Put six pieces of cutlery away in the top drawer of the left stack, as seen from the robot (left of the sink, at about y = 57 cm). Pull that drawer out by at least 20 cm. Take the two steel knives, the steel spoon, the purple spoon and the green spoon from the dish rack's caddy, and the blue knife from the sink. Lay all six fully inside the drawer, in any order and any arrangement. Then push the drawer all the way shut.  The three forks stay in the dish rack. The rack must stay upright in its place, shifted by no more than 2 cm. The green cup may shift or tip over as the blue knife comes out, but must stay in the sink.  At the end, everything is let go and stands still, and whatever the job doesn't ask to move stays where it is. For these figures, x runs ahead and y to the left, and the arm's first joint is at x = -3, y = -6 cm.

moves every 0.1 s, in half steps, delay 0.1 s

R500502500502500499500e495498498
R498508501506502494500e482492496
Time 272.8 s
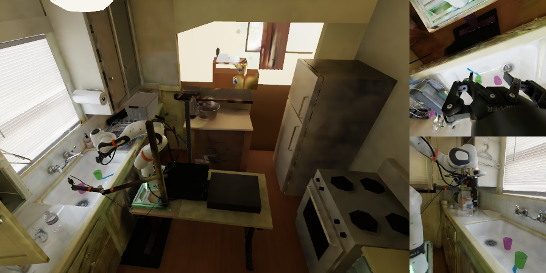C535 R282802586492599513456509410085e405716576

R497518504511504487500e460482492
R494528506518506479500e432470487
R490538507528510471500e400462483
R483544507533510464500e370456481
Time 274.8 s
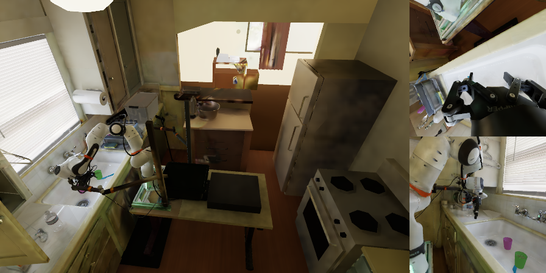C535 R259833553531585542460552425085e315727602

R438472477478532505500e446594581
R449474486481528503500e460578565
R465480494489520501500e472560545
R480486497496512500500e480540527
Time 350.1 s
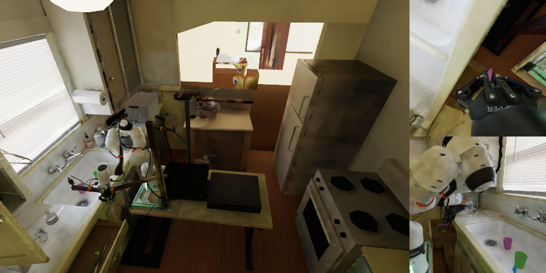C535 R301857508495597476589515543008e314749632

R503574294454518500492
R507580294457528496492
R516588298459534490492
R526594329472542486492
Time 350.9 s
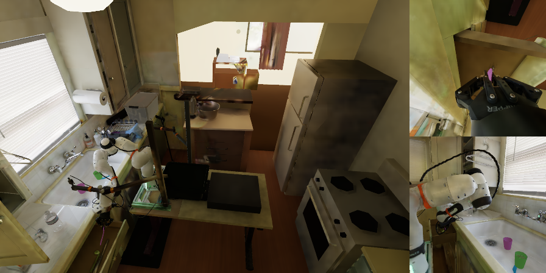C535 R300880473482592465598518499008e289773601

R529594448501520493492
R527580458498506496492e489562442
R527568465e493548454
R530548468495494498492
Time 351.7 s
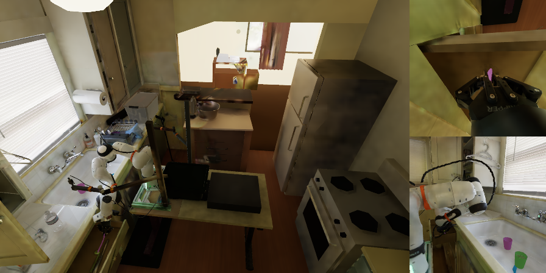C535 R299894470480594473597516483008e286782591

R541516467492490498530
R541516467492490498529
R541516467492488498519
R541516467492488498510
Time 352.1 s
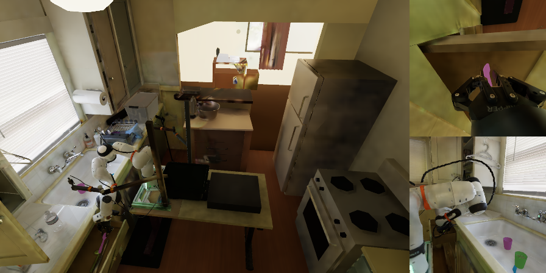C535 R299894470480594473597516482037e286782591

R541516467492488498500
R541516467492488498500
R541516467492488498500
R537514471495490498500
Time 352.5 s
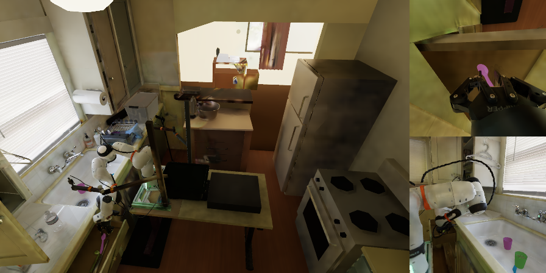C535 R301895468480594471598516485038e286783590

R525512480496494497500
R511506487
R502502495
hold
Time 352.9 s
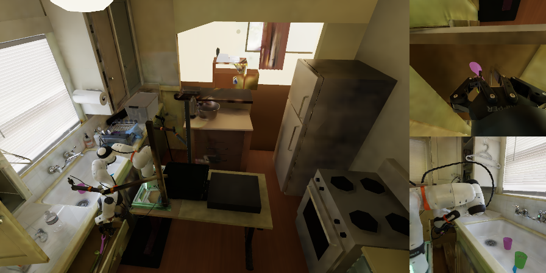C535 R304897466482594469598514487038e286785588

hold
hold
hold
hold
R498468501
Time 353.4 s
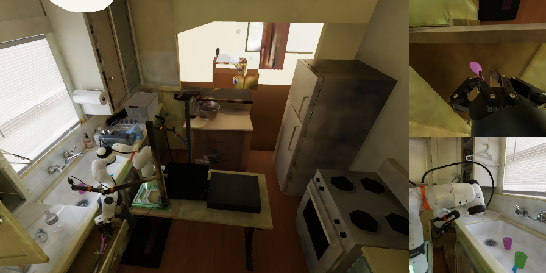C535 R304897466482593469598514487038e286785588

R499438503497500499500
R502392524485492492500
R505358552472484486500
R504350609485472490500
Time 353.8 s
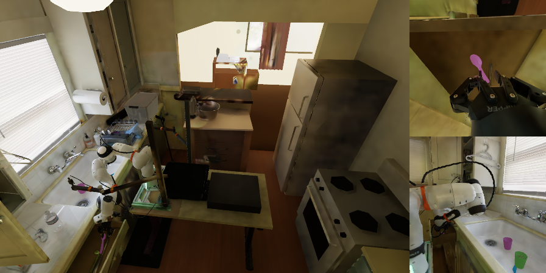C535 R304886463486591460599510488038e288782596

R499356655503462496500
R505368683523456508500
R514376690534450516500
R516386694543448520500
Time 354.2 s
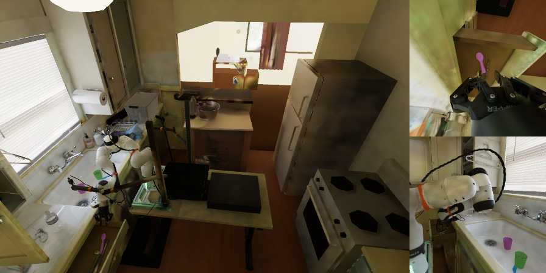C535 R301865481496590457599508507038e297768618

R512398696547448520500
R500412702550454516500
R490420705550460512500
R476426701547466502500
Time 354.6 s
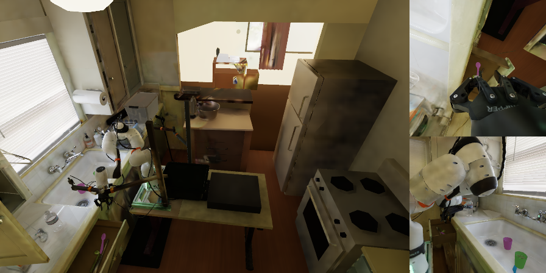C535 R299847506496596472594513530038e315750635

R467426692542472493500
R458426684538478486506
R455422674535480481506
R448416666532482478507
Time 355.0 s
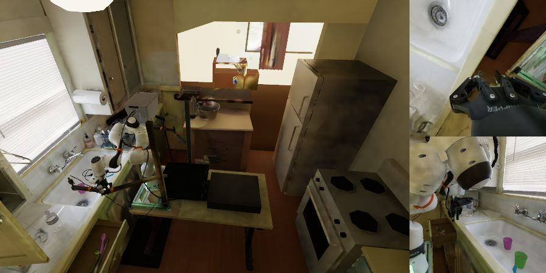C535 R290837533500600492591503541045e332746646

R447414663531482477500
R447414663531484477505
R448414664531484477500
R450416665530484479505
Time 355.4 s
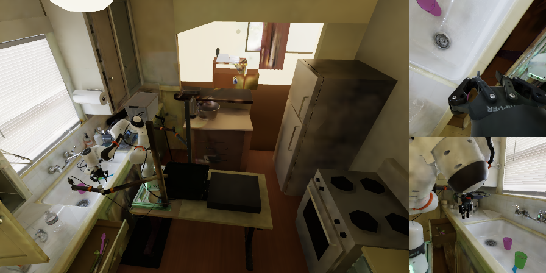C535 R279826557507599508588490546051e339747651

R452416669530484479500
R454418672530484479500
R453422675531484481500
R449424680531484486500
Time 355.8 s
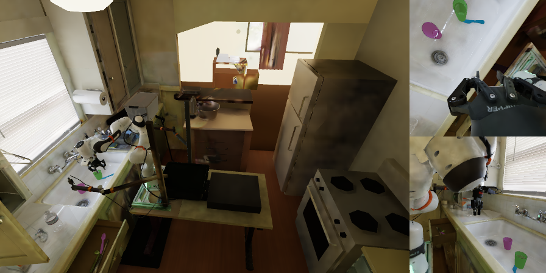C535 R269817581513597520584478549052e342747652

R446426683532484487500
R448430687532484487500
R451432688534484486500e523456479
R454438688533484489500e524458481
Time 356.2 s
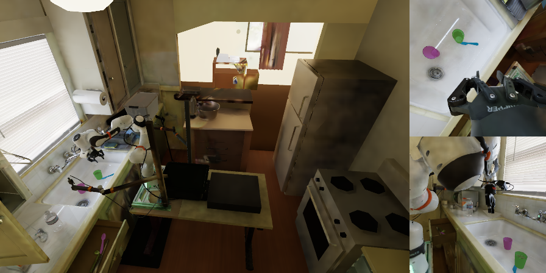C535 R258808606513593533581470551052e345746652

R455442690533484489500
R460444692533484489500
R462446691531484490500
R463448690531486490500
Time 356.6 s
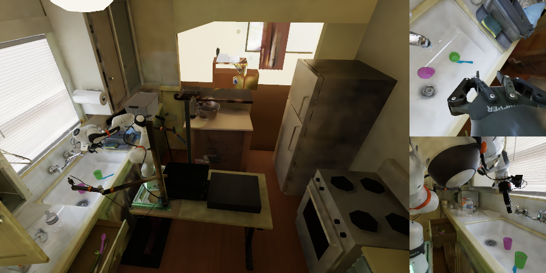C535 R248803634510588546577464553052e348744652

R463450688528486489500
R459450686527486490500
R456452685526486493500
R455452683524486494500
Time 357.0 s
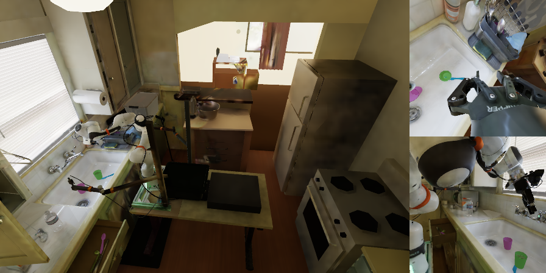C535 R240797661506581558573457553052e350744653

R455452683524486494500
R465472680521488493500
R473490678520490494500
R490522662514492492500
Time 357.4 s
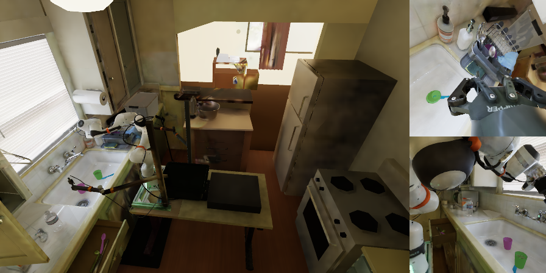C535 R232794688502575567570452552052e350746654

R502548647508496494500
R510552611503498494500
R510550583499498494500
R508532548497498495500
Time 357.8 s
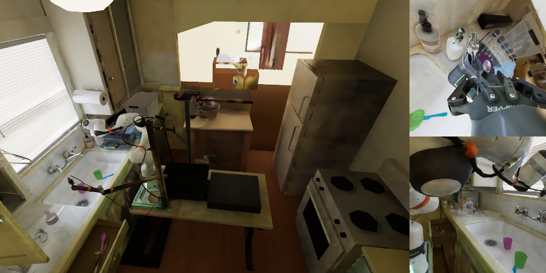C535 R232801708502571570569448550052e350749656

R505516522
R505504509
R504498503
R505498502
